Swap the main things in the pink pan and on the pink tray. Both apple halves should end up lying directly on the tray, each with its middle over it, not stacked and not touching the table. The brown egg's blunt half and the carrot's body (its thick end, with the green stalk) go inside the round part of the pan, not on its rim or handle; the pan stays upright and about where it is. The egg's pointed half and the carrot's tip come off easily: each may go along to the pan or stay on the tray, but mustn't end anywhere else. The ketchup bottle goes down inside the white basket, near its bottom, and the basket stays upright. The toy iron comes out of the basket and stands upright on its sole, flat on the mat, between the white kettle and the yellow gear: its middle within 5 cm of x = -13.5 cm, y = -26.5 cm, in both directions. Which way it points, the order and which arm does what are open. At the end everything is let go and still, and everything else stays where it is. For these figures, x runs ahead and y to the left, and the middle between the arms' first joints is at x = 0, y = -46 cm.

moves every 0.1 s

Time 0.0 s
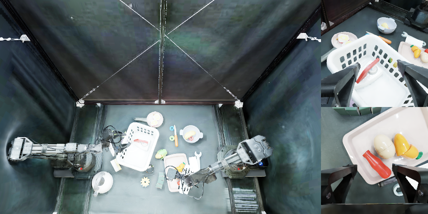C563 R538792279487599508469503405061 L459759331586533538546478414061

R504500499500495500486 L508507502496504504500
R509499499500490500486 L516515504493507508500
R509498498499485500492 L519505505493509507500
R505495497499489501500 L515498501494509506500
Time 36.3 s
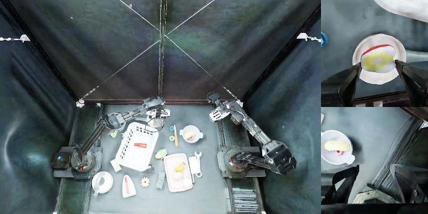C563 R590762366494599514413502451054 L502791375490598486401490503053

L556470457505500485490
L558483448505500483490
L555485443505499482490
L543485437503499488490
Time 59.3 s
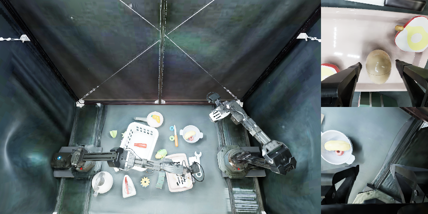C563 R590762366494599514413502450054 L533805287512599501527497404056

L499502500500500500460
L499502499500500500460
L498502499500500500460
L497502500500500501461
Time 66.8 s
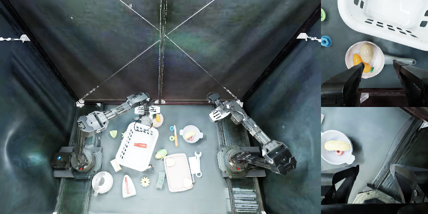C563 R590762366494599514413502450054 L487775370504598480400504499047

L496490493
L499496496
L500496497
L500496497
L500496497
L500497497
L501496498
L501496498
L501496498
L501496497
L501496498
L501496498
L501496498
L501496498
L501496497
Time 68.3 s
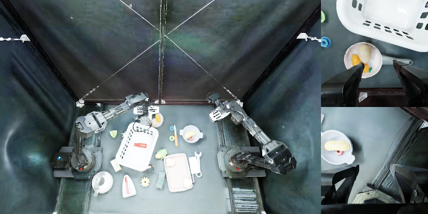C563 R590762366494599514413502450054 L486774369504598480400504498047

L501497498
L501498498
L501498498
L501499498
L501499498
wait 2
L501499498
hold
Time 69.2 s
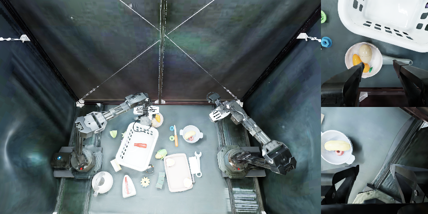C563 R590762366494599514413502450054 L487774369504598480400504498047

hold
hold
hold
hold
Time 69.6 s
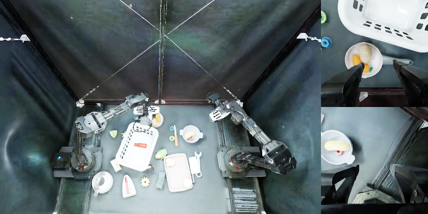C563 R590762366494599514413502450054 L487774368504598480400504499047

hold
hold
hold
hold
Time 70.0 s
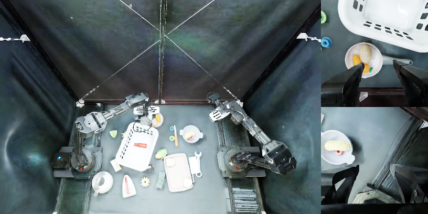C563 R590762366494599514413502450054 L487774368504598480400504499047

hold
hold
hold
hold
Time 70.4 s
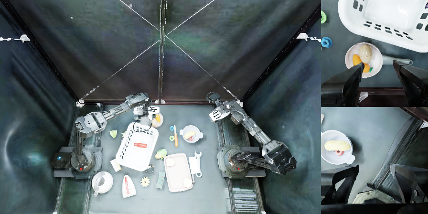C563 R590762366494599514413502450054 L487774368504598480400504499047

done
